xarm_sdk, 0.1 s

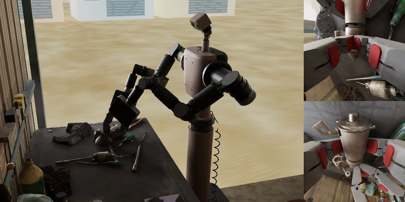R 540 -52 20, 40 26 -88, -71 70 -12, 36. L 577 15 56, 42 -41 -81, -59 56 -58, 11. Base. Camera 750 1659 856, -24 -91 -34, -97 25 0
right.set_servo_cartesian([539.6, -51.9, 19.8, -172.5, 27.5, -131.3])
right.set_gripper_position(291)
left.set_servo_cartesian([577.1, 15.4, 56.2, -144.5, -0.5, -133.6])
left.set_gripper_position(88)
base.move(0.0, 0.0, 0.0)

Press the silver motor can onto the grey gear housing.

right.set_servo_cartesian([540.5, -50.3, 20.0, -172.4, 27.5, -131.3])
right.set_gripper_position(17)
left.set_servo_cartesian([577.2, 17.0, 54.3, -145.0, -0.3, -133.5])
left.set_gripper_position(86)
base.move(0.1, 0.0, 0.0)
